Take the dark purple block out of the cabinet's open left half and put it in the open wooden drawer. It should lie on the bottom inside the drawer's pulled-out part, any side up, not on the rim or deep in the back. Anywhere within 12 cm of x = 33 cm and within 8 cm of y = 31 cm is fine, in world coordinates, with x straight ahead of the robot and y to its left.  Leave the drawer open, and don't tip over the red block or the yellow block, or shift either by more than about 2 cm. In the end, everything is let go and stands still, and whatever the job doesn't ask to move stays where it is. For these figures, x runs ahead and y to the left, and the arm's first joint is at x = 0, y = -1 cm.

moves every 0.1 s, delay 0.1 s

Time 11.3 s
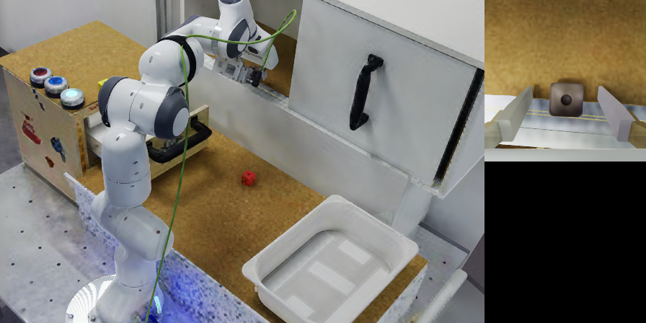C540 R524752660525591534581499442079e456698532

hold
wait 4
R500501501500500500460
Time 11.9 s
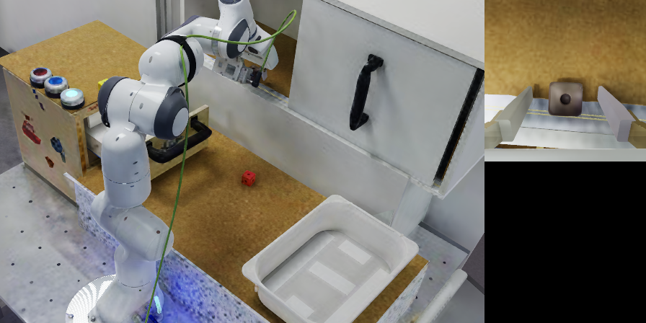C540 R525752660525591534581499442079e456698531

R500501501500500500460
R500501501500500500460
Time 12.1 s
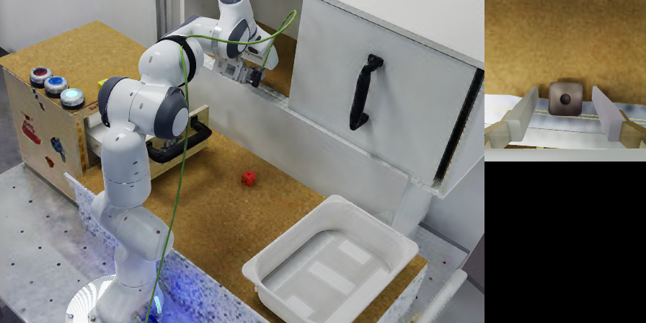C540 R525752660525591534581499442055e456698531

R500501501500500500460
R500501501500500500465
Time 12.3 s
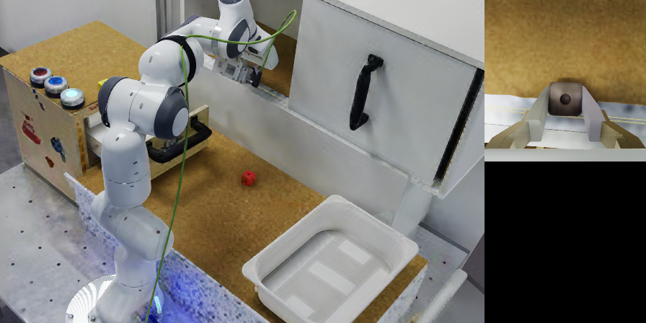C540 R525752660525591534581499442036e456698531

R500501501500500500466
R500500501500500500466
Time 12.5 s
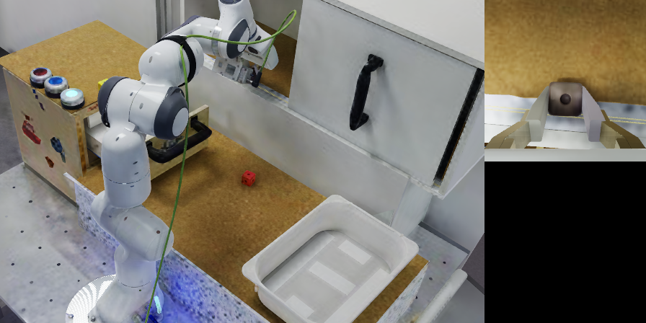C540 R525752660525591534581499442036e456698531

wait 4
R494491498
R488482496500499500490
R474480492500496500490
R462478486499493500490
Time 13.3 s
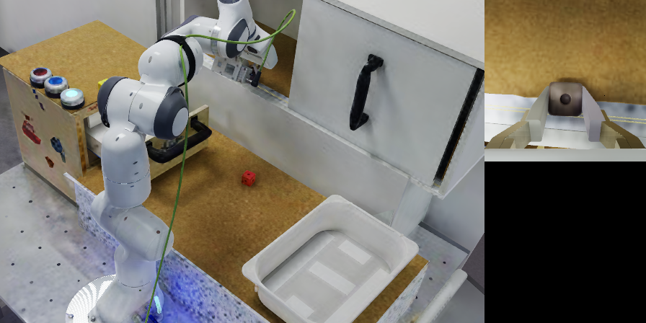C540 R523751660525590534582499442036e455698531

R455481482499491501490
R449488477498490502490
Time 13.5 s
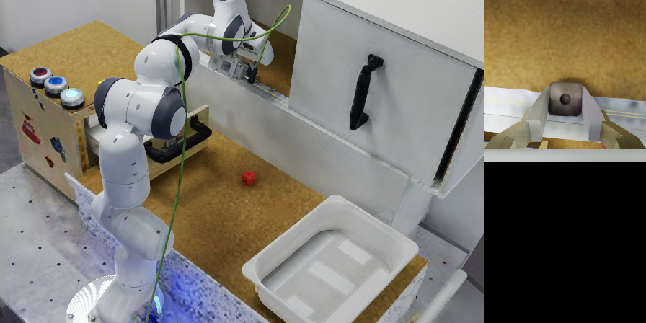C540 R519748660525590535583499444036e453697530

R446494475498489502490
R445498473498488502490
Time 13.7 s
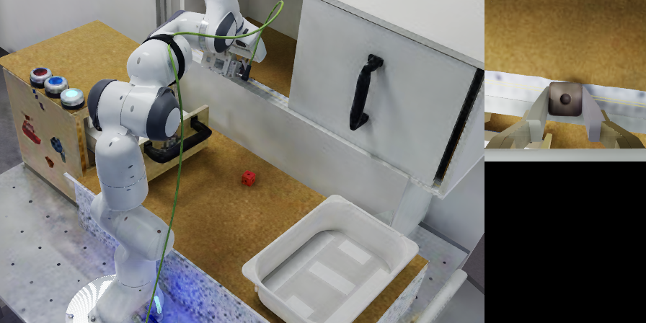C540 R513746659524590536585498447036e450697527

R459500477499490502490
R459501477499490503490
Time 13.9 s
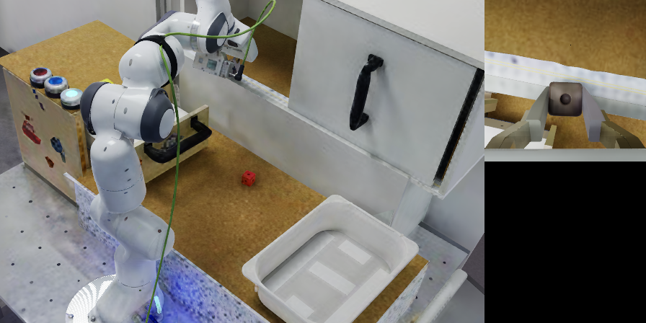C540 R506746657523590536587498451036e447696523

R458502477499490503490
R452503477499488502490
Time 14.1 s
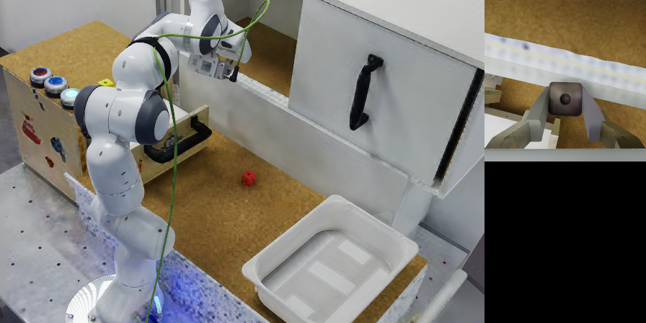C540 R501746655521591537589498454036e445696520

R461502481500490502490
R459502480500490502490
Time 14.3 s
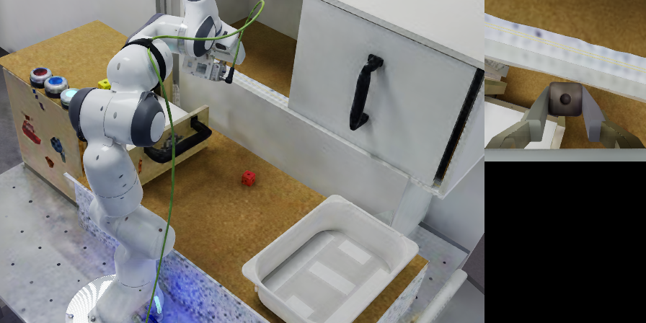C540 R495747653519591537591498458035e443696518

R457503480500490502490
R453505479500488502490
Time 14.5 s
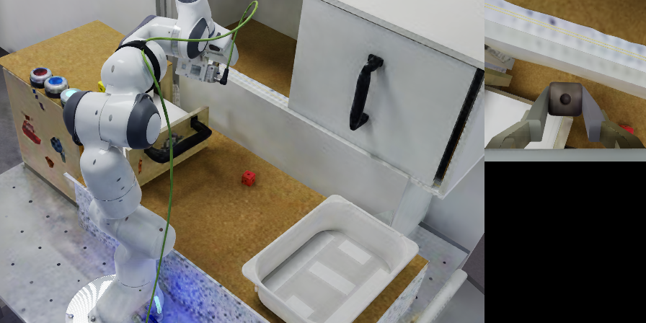C540 R490748652518591537592498462035e441696515

R462503483501491502490
R462504482501490502490
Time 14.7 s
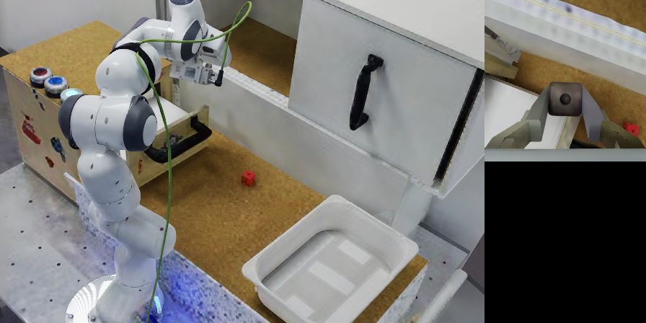C540 R483750650516592537594498466035e439696512

R461506482502489502490
R456509481502488502490
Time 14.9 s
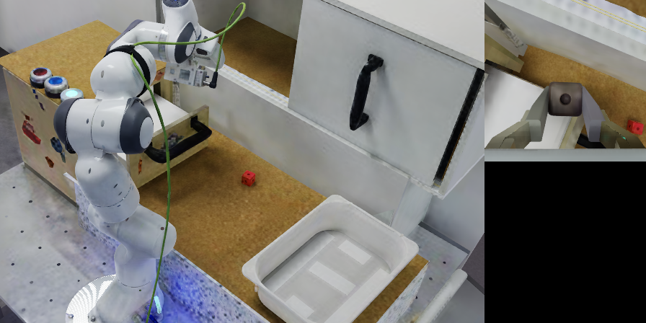C540 R478751648514592537595498469035e437696510

R465506484502491502490
R466511484502490501490
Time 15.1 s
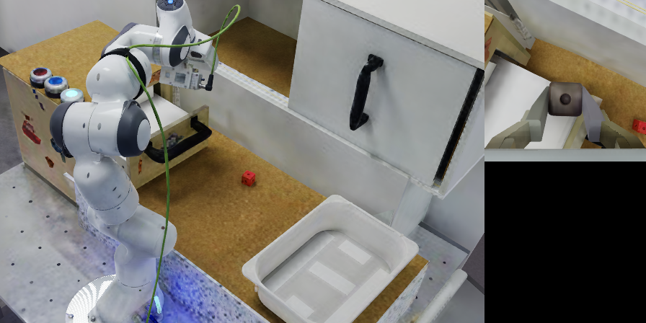C540 R473753646512592537596498473035e436696507

R466515484502489501490
R463521483502488502490
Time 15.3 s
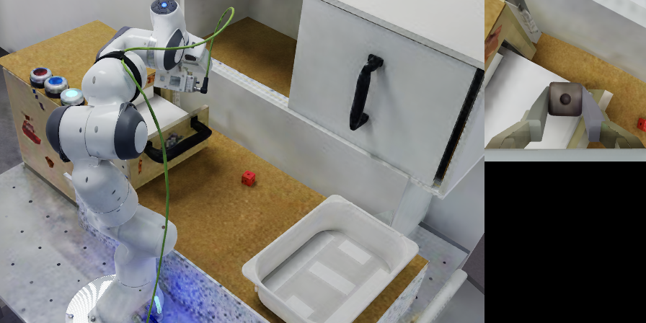C540 R468755645511592537597498477035e435697505

R466529483502488502490
R472534484502488502490
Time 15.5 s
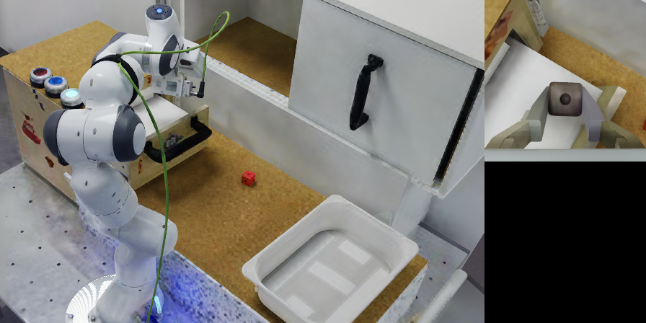C540 R463759643509592537598498482035e434697503

R478536485503488502490
R485526489503490502490
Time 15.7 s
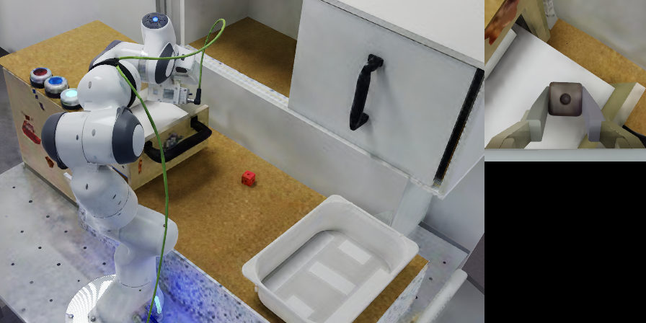C540 R460765641507593537599498486035e433698501

R489522491503492502490
R492518493503494502490
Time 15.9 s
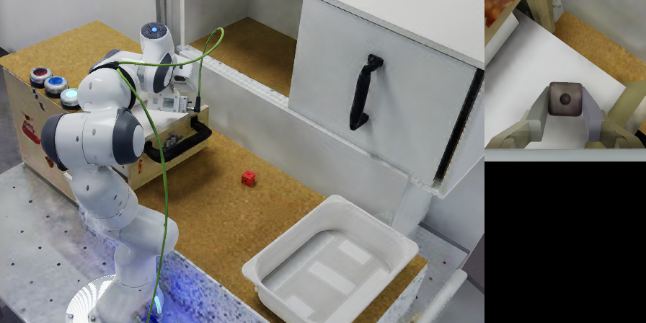C540 R458771640506593537600498490035e433698500

R492515494503494502490
R493514495503495502490
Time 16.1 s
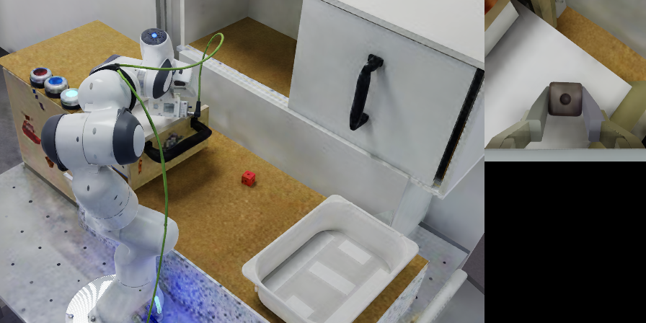C540 R457775639505593538600498492035e434698500

R493510497503495502490
R494504498502496502490
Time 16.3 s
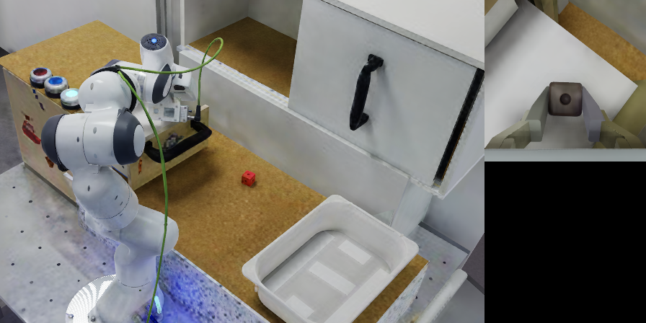C540 R457778638505592538600498494035e434698500

R495502499502497502490
R495502501502497503490
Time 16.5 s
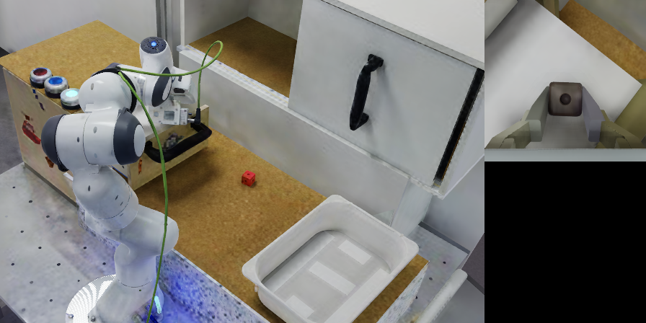C540 R456780638505593538600497494035e434698500

R495503501503497503490
R495505502503497503490
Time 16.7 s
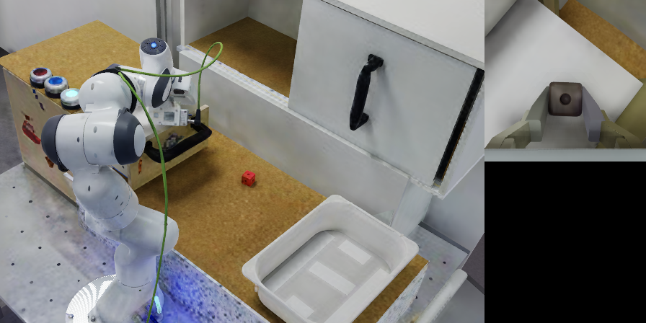C540 R456780638505593538600497494035e434698500

R495505502502497503490
R495503502502497502490
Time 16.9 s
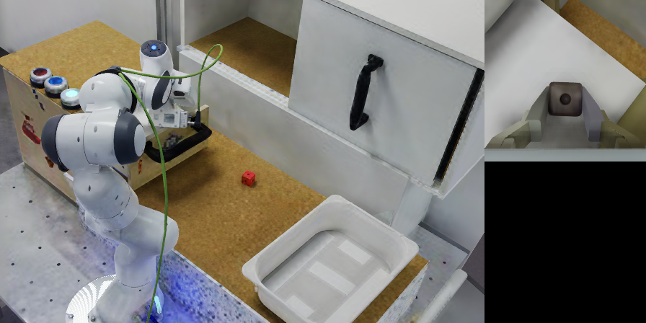C540 R456782637504592538600498495035e434698500

R495500503502497502490
R496498503502497502490
